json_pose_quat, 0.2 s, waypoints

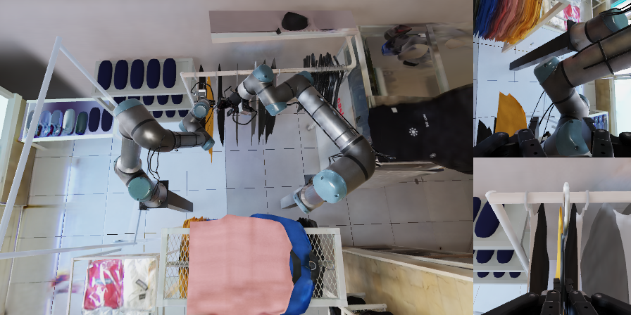R -571 -176 37, -59 -1 -80, 0 100 -1, 7. L -327 -55 379, 12 -57 -81, 0 -82 57, 53. Camera 200 -12 1492, -26 1 -96, 4 100 0
{"right": {"position": [-0.571, -0.176, 0.037], "rotation": [0.313, -0.001, -0.950, 0.004], "gripper": 0.007}, "left": {"position": [-0.327, -0.055, 0.379], "rotation": [0.299, 0.952, 0.016, 0.060], "gripper": 0.053}}

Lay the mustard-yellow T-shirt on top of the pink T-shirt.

{"right": {"position": [-0.501, -0.178, 0.086], "rotation": [0.319, 0.000, -0.948, 0.000], "gripper": 0.000}, "left": {"rotation": [0.299, 0.952, 0.017, 0.059]}}
